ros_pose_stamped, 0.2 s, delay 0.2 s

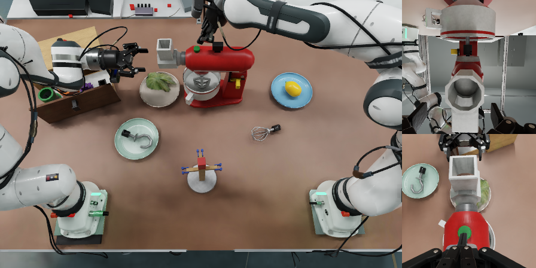R 518 26 366, 1 42 -91, 100 -3 -1, 0. L 518 244 261, -4 -100 3, 100 -4 1, 89. Camera -106 22 1058, 36 1 -93, 0 -100 -1
right_pose: {position: {x: 0.5179, y: 0.0256, z: 0.3665}, orientation: {x: -0.703, y: -0.678, z: -0.153, w: 0.152}}
right_gripper: {position: 0.0000}
left_pose: {position: {x: 0.5185, y: 0.2437, z: 0.2614}, orientation: {x: 0.507, y: 0.478, z: -0.515, w: 0.499}}
left_gripper: {position: 0.0888}

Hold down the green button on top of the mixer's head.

right_pose: {position: {x: 0.5180, y: 0.0258, z: 0.3664}, orientation: {x: -0.703, y: -0.678, z: -0.154, w: 0.152}}
left_pose: {position: {x: 0.5237, y: 0.2310, z: 0.2614}, orientation: {x: 0.501, y: 0.479, z: -0.518, w: 0.500}}
